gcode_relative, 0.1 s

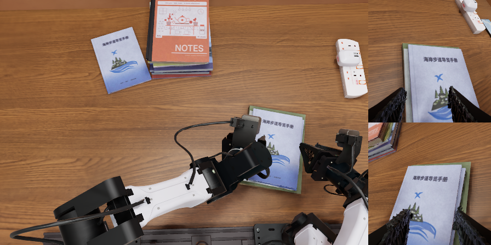R 215 -295 127, 75 30 -59, 4 -91 -41, 43. L 247 -151 125, 63 -51 -59, -35 -86 37, 43. Camera 32 35 897, 32 -1 -95, -3 -100 0

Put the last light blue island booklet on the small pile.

T1 G91 G1 X1.6 Y5.9 Z0.6 A-0.2 B-0.1 C0.1 S42.9
T2 G91 G1 X5.9 Y12.9 Z0.8 A-0.1 B-0.1 C0.4 S80.0
